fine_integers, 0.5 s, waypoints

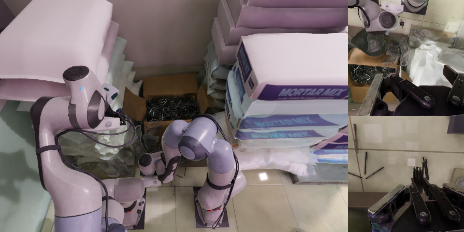R 164 132 97, 3 1 -100, -6 100 0, 21. L 231 260 679, 8 1 -100, -17 99 0, 88. Camera -176 0 1379, 54 -3 -84, -2 -100 2
16376,13199,9667,-977,31146,70,2069,23113,26030,67907,-2621,30482,90,8777

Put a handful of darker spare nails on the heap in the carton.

28707,4217,21958,-1153,34316,242,16,23117,26035,67901,-2620,30484,87,8788
